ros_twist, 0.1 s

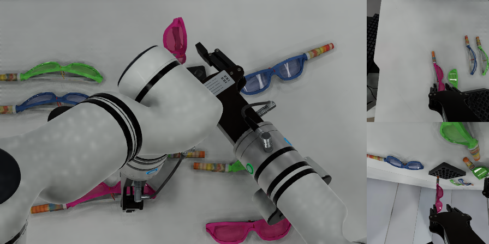R 486 2 138, 90 41 -17, -44 89 -15, 40. L 374 103 16, 9 17 -98, 99 -8 7, 36. Camera 105 61 788, 42 -6 -91, -13 -99 0

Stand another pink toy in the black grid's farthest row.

right_twist: {linear: {x: -0.163, y: -0.181, z: -0.043}, angular: {x: -1.05, y: 0.54, z: 0.31}}
right_gripper: {position: 0.040}
left_twist: {linear: {x: -0.005, y: -0.008, z: -0.003}, angular: {x: 0.00, y: 0.00, z: 0.00}}
left_gripper: {position: 0.032}
